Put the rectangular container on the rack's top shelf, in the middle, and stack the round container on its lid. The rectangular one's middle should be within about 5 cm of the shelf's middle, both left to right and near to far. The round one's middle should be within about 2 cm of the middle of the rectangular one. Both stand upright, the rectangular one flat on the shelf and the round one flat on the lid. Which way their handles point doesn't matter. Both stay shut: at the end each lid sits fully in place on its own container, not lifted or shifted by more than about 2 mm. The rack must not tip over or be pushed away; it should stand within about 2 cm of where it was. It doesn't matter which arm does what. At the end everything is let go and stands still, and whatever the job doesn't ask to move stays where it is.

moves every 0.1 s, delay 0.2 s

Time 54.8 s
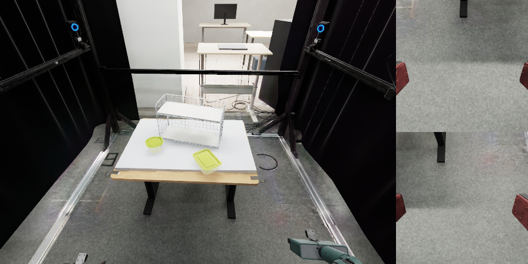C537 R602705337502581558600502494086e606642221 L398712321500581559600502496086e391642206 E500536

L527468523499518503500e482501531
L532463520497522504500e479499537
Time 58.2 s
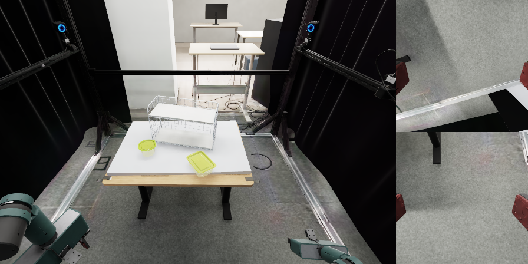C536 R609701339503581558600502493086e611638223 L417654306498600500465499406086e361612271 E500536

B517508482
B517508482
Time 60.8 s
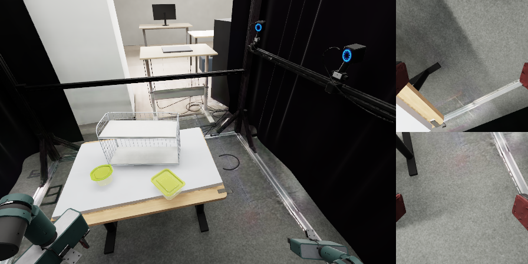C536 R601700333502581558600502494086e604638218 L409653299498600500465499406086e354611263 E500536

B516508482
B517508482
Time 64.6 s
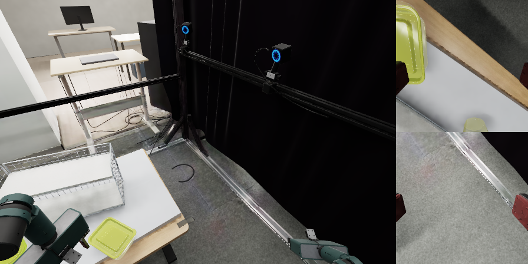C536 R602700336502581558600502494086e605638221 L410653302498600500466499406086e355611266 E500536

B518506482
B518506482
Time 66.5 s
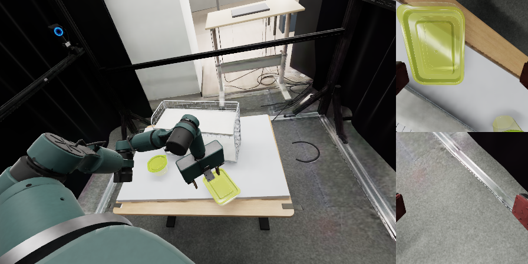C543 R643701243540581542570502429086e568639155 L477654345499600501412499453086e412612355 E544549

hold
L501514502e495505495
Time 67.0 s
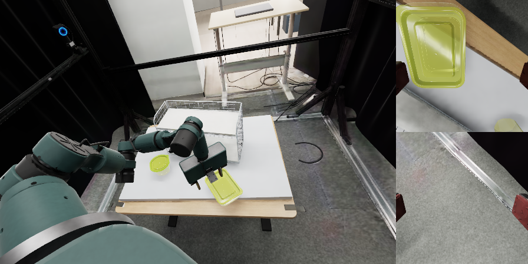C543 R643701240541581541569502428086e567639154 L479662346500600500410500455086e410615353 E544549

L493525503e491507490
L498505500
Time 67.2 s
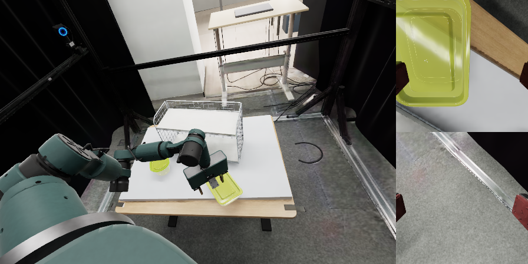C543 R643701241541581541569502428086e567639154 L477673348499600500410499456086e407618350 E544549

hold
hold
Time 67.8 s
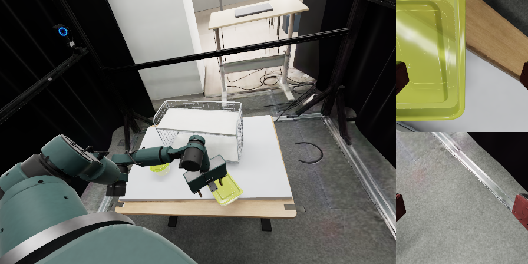C543 R643701241541581541569502428086e567639154 L477676349499600500410499456082e405620348 E544549

L499505504500500500485
L499506502500500500485
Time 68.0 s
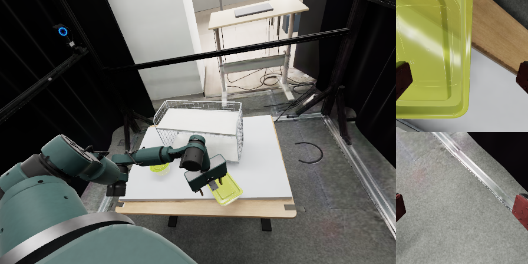C543 R643701241541581541569502428086e567639154 L477677350499600501411500455076e405620348 E544549

L500507500500500500485
L500504500500500500485
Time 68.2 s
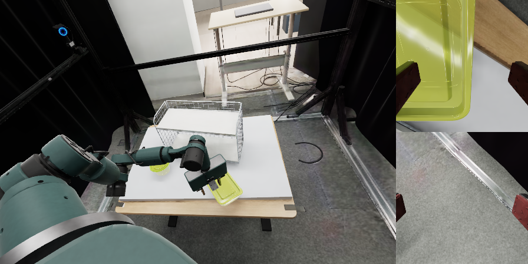C543 R643701241541581541569502428086e567639154 L477679350499600500411500455062e405620347 E544549

L500504500500500500485
L500505500500500500485
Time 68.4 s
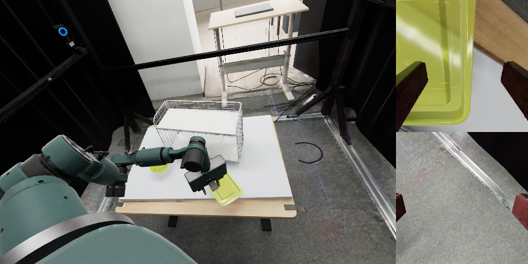C543 R643701241541581541569502428086e567639154 L477680350499600500411499455053e405620347 E544549

L500503500500500500485
L500503500500500500488
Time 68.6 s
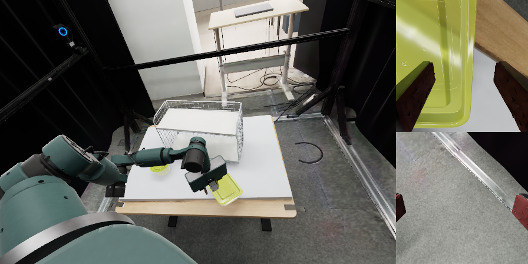C543 R643701241541581541569502428086e567639154 L477681350499600500411499455039e404620347 E544549

L500503500500500500494
L500503500
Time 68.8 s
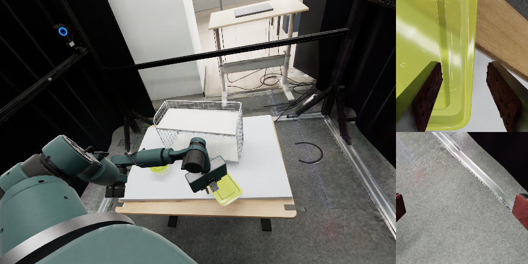C543 R643701241541581541569502428086e567639154 L477681350499600500411500455029e404620347 E544549

L500503500
L500501500500500500493
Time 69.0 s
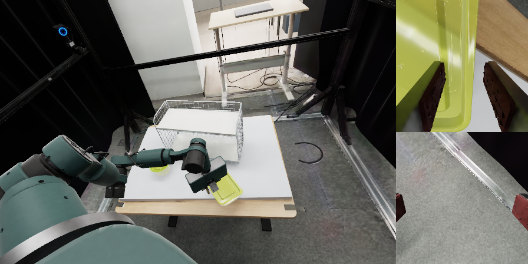C543 R643701241541581541569502428086e567639154 L477682351499600500411500455028e404620347 E544549

L500500500500500500493
L499501499500500500486
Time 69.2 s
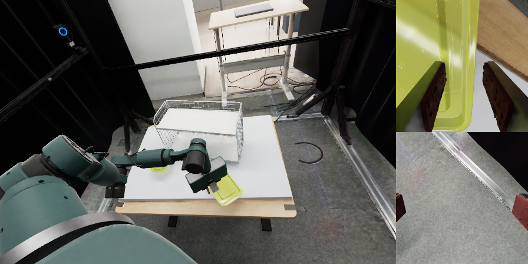C543 R643701241541581541569502428086e567639154 L477682351500600501411500455025e404620347 E544549

L499501500500500500487
L499500500500500501488
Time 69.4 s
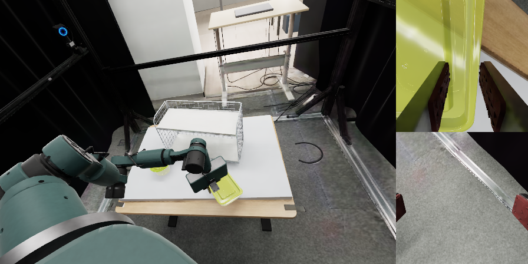C543 R643701241541581541569502428086e567639154 L477682351500600501411501455021e404620346 E544549

L499500500500500501489
L500500500500500500490
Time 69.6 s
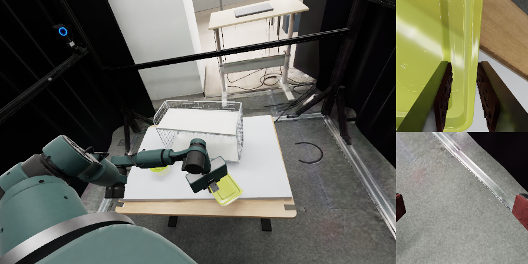C543 R643701241541581541569502428086e567639154 L477682351500600501411500455017e404620346 E544549

L500500500500500500494
L500501500500500500494
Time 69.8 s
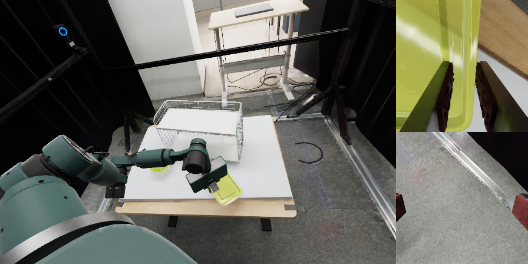C543 R643701241541581541569502428086e567639154 L477682351500600501411500455015e404620347 E544549

L500499500500500500494
L500496500
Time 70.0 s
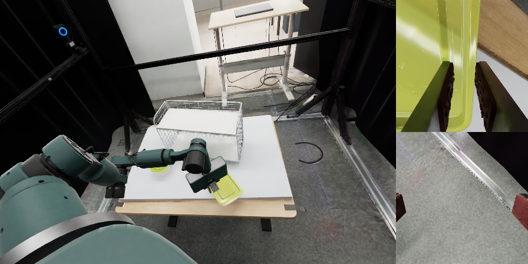C543 R643701241541581541569502428086e567639154 L477682351500600501411500455015e404620347 E544549

L499493499
L500489500500500500492
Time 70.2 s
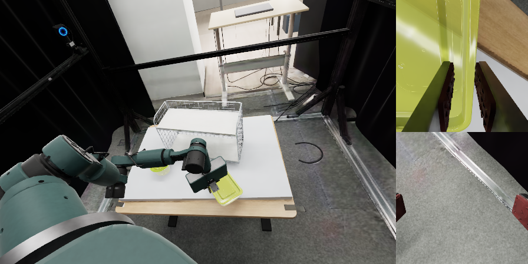C543 R643701241541581541569502428086e567639154 L477682351499600501411500455013e404620347 E544549

L500493500500500500495
L500498500500500500493
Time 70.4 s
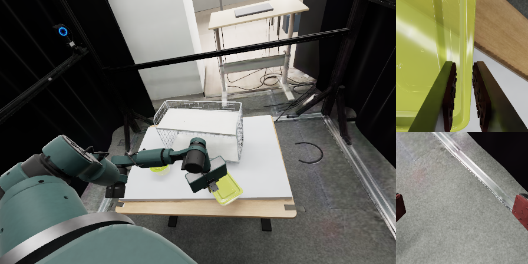C543 R643701241541581541569502428086e567639154 L477680350499600501411499455011e405620347 E544549

L500500500500500500495
L500500500500500500495
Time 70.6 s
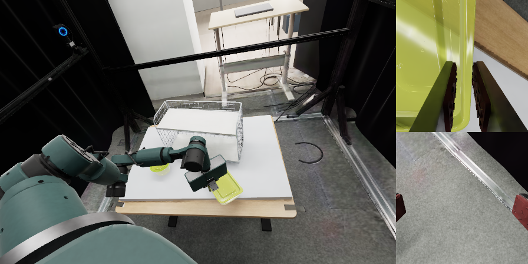C543 R643701241541581541569502428086e567639154 L477679351499600501411500455011e405620347 E544549

L502492503500498500490e503497503
L507472509499493500490e511491512
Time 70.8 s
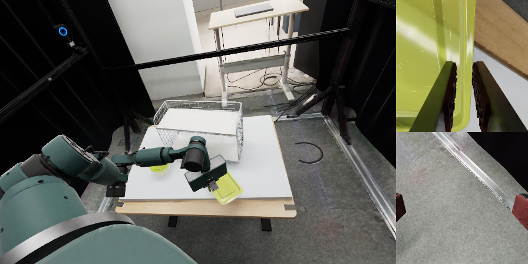C543 R643701240541581541569502428086e567639154 L477679351499600501411500455011e405620347 E544549

L512446514498489500490e521482522
L514425517498487499490e527474529
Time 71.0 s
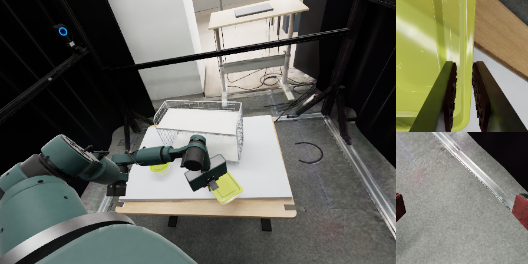C543 R643701241541581541569502428086e567639154 L477676351499600500412499453011e406619349 E544549

L510413516499487499490e529467531
L502411513500489500490e528463529
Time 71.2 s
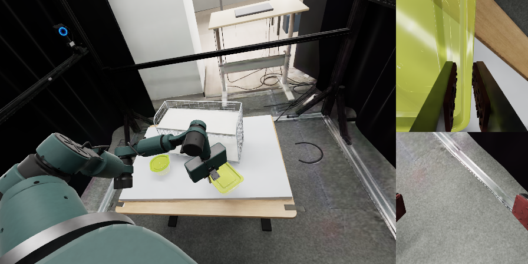C543 R643701240541581541569502428086e567639154 L480659355499600498419498442011e413612355 E544549

L496418509502492500490e525463525
L493437506503495500490e518469518
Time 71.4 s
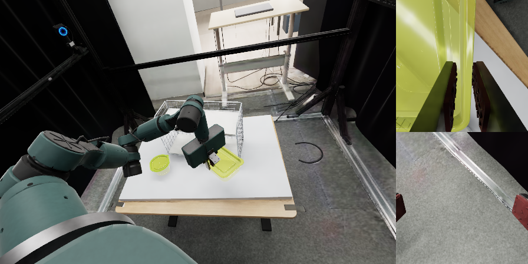C543 R643701241541581541569502428086e567639154 L481639358499600497425497434011e418605361 E544549

L495461504503498500490e511480511
L498485502e504492504
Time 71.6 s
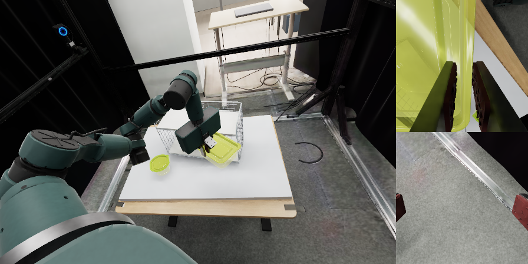C543 R643701241541581541569502428086e567639154 L479625359499600499428499431011e422599365 E544549

L500497501
hold
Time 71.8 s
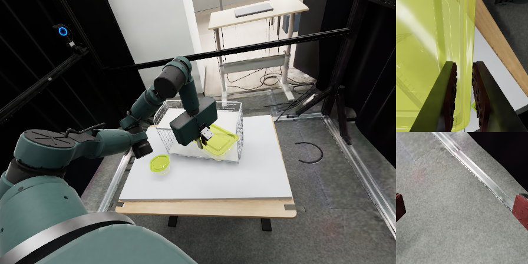C543 R643701241541581541569502428086e567639154 L479621360499600501428500430011e424596367 E544549

hold
hold
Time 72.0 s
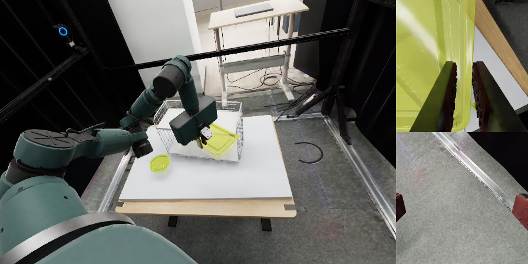C543 R643701241541581541569502428086e567639154 L479621360499600501428500430011e424596367 E544549

L500501504500499500490e498499501
L501504517499495500490e494497502
L500507534499489501490e489494504
L496509550499485501490e485490505
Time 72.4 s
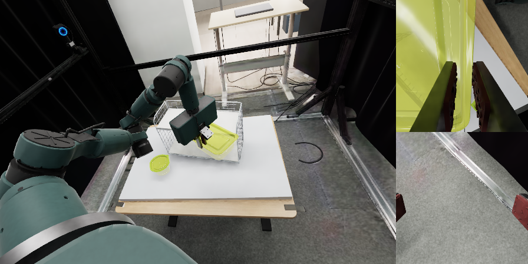C543 R643701241541581541569502428086e567639154 L479621361499600500429499429011e423596367 E544549

L491511561499483500490e482489505
L484511566500482500490e481488505
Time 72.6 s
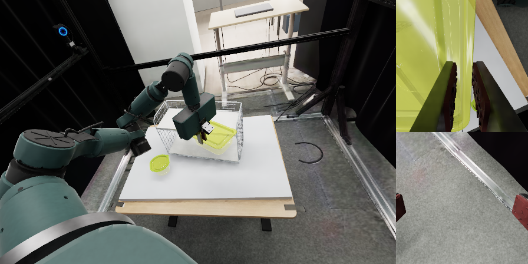C543 R643701241541581541569502428086e567639154 L478624373498600498438497421011e420594368 E544549

L477510565501483500490e481488504
L473508560502484499490e483489503
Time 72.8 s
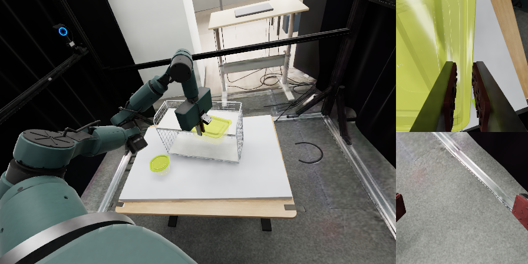C543 R643701241541581541569502428086e567639154 L475627387498600498450497414011e416591369 E544549

L475505546502488500490e487491502
L484503527501493500490e493494502
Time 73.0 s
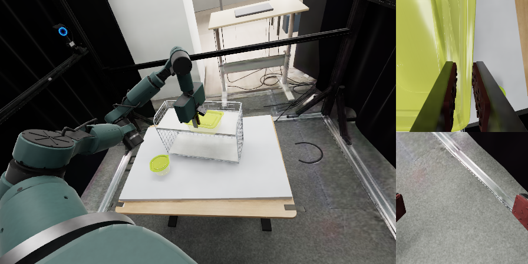C543 R643701241541581541569502428086e567639154 L469628400499600499461499408011e412589370 E544549

L494501510e497498500
hold
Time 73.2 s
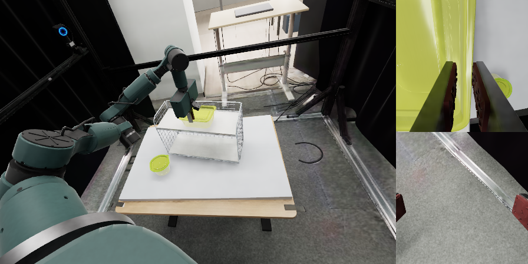C543 R643701241541581541569502428086e567639154 L465629407498600500467500406011e410587370 E544549

hold
hold
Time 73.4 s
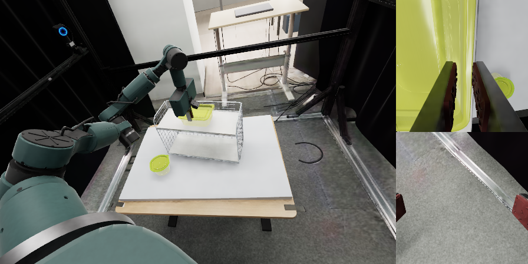C543 R643701241541581541569502428086e567639154 L465629408499600500467500406011e410587371 E544549

hold
L500502500
L500504500
L500503500
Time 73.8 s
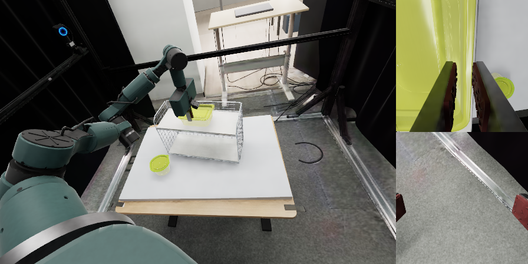C543 R643701241541581541569502428086e567639154 L465629407499600500467500406011e410587370 E544549

L500502500
L500503500
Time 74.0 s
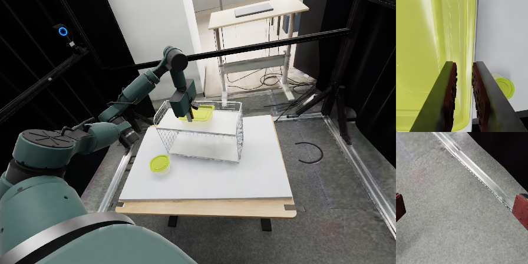C543 R643701241541581541569502428086e567639154 L465630407499600500467499406011e410588370 E544549

L500503500
hold
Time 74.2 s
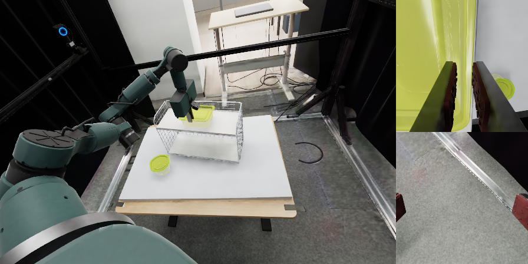C543 R643701241541581541569502428086e567639154 L465631407499600500467499406011e410588370 E544549

L500501500500500500514
L500501500500500500512
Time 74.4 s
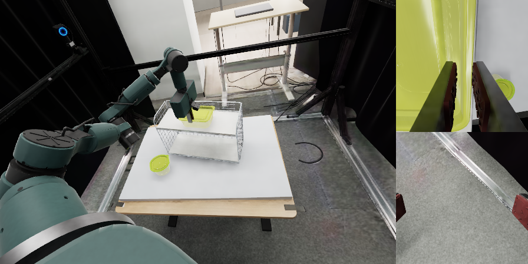C543 R643701241541581541569502428086e567639154 L465631407499600500467499406011e410588370 E544549

L500500500500500500505
hold
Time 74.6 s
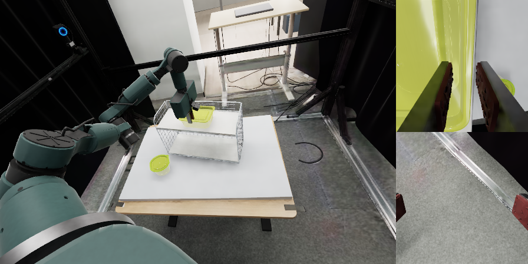C543 R643701241541581541569502428086e567639154 L465631407499600500467499406023e410588370 E544549

hold
hold
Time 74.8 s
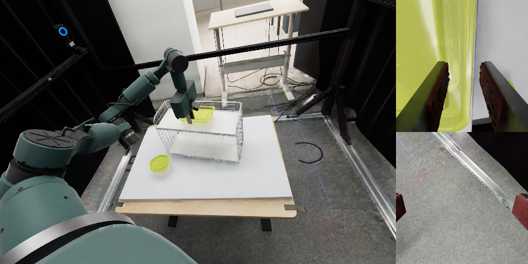C543 R643701241541581541569502428086e567639154 L465631407499600500467499406022e410588370 E544549

L500498500500500500504
L500496501
L500492500
L500489500
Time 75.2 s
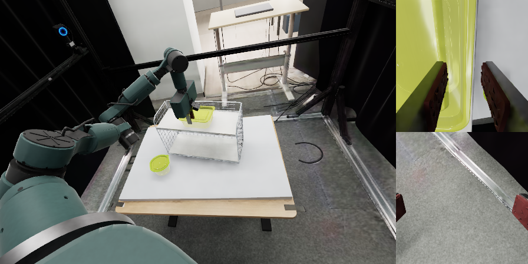C543 R643701241541581541569502428086e567639154 L465631407499600500467500406026e410588370 E544549

L501493500
L500498500
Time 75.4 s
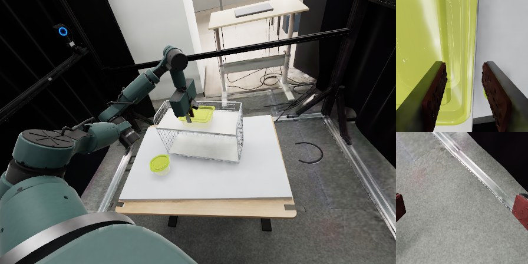C543 R643701241541581541569502428086e567639154 L465629408499600500467500406026e410587370 E544549

hold
hold
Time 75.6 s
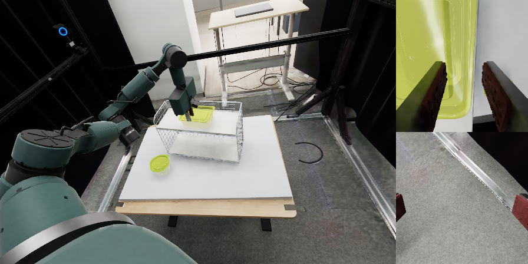C543 R643701241541581541569502428086e567639154 L465628408499600500467500406026e410587371 E544549

L496500498500502500500e497501499
L484499494499507499500e486504496
L470497489497513498500e474506492
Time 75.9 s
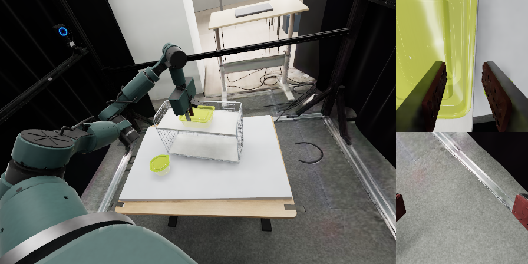C543 R643701240541581541569502428086e567639153 L465628407499600500466500406026e409587370 E544549

L458494485498517498500e465507489
L453491483500520499500e461505487
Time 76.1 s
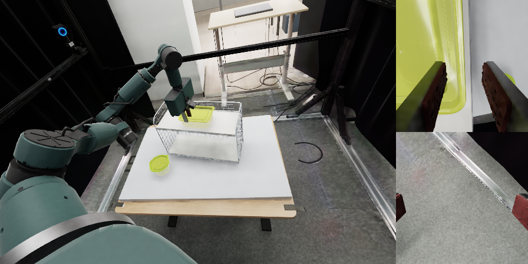C543 R643701240541581541569502428086e567639153 L459627405501600498456499410026e404588369 E544549

L452489482501522501500e461501486
L457486483502520502500e466497487
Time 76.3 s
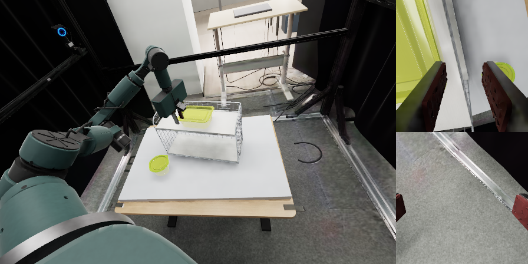C543 R644699239541581541569502428086e568637152 L450623400502600498443500418026e397588365 E544549

L467488485502517502500e474496489
L480493491501511502500e484497493
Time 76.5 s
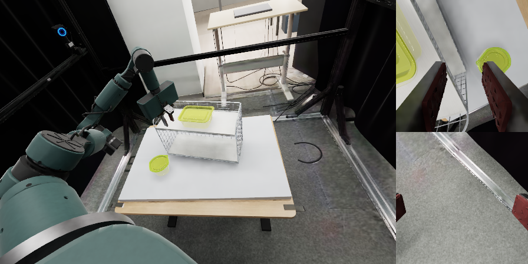C543 R643701241541581541569502428086e567639154 L442622399501600499433500426026e390589364 E544549

L492498497501503501500e494499497
hold
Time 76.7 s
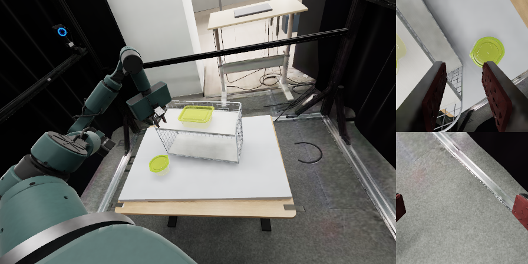C543 R643701241541581541569502428086e567639154 L436620396500600500425500434026e385589362 E544549

hold
hold
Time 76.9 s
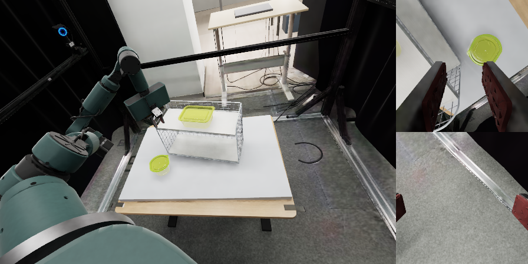C543 R643701241541581541569502428086e567639154 L434620395499600500423500436026e384588362 E544549

hold
L500503500e500502499
L500511501499503499500e499507496
L500522501499506498500e497514491
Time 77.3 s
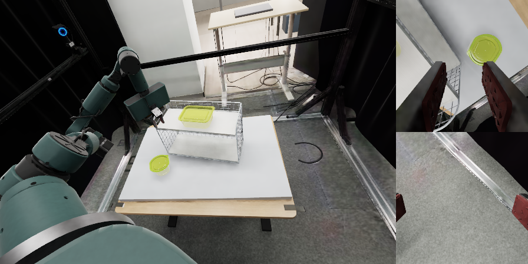C543 R643701241541581541569502428086e567639154 L434620395499600500423499436026e384589362 E544549

L498532502499507497500e495521485
L494541501498509497500e493526480
